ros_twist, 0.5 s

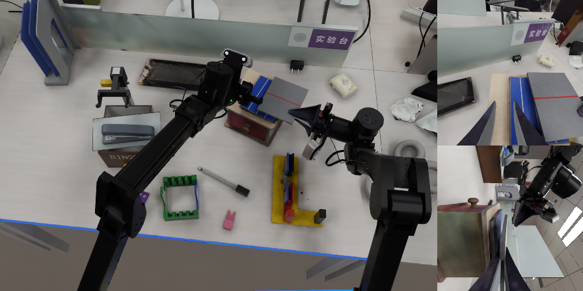R 500 -193 132, 38 92 0, 2 -1 100, 5. L 575 -68 163, 69 -50 -52, -51 -85 14, 26. Camera 1 0 953, 44 0 -90, -1 -100 -1

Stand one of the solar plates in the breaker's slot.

right_twist: {linear: {x: -0.050, y: -0.014, z: 0.063}, angular: {x: 0.12, y: 0.36, z: -0.36}}
right_gripper: {position: 0.000}
left_twist: {linear: {x: 0.000, y: 0.000, z: 0.000}, angular: {x: 0.00, y: 0.00, z: 0.00}}
left_gripper: {position: 0.025}
